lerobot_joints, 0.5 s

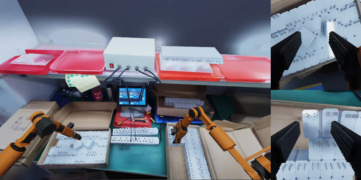R joints 137 -73 -128 -57 42 85 -67, 490 -268 87, 7 11 -99, 100 -6 6, 50. L joints -95 -69 120 -119 -19 97 -17, 442 369 208, 24 -10 -97, -35 -94 1, 46. Torso joints 120. Base. Camera 53 0 961, 73 0 -68, 0 -100 0
{"right_j1.pos": 136.7, "right_j2.pos": -72.7, "right_j3.pos": -128.3, "right_j4.pos": -57.1, "right_j5.pos": 42.1, "right_j6.pos": 85.3, "right_j7.pos": -67.3, "right_grip.pos": 69, "left_j1.pos": -95.3, "left_j2.pos": -68.5, "left_j3.pos": 120.0, "left_j4.pos": -118.8, "left_j5.pos": -18.5, "left_j6.pos": 96.6, "left_j7.pos": -17.3, "left_grip.pos": 64, "t1.pos": 120.0, "forward.pos": 0.0, "left.pos": 0.0, "turn_left.pos": 0.0}

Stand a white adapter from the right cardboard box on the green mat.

{"right_j1.pos": 136.7, "right_j2.pos": -73.1, "right_j3.pos": -128.5, "right_j4.pos": -56.0, "right_j5.pos": 42.1, "right_j6.pos": 84.8, "right_j7.pos": -67.6, "right_grip.pos": 45, "left_j1.pos": -95.3, "left_j2.pos": -68.5, "left_j3.pos": 120.0, "left_j4.pos": -118.8, "left_j5.pos": -18.5, "left_j6.pos": 96.6, "left_j7.pos": -17.3, "left_grip.pos": 67, "t1.pos": 120.0, "forward.pos": 0.0, "left.pos": 0.0, "turn_left.pos": 0.0}
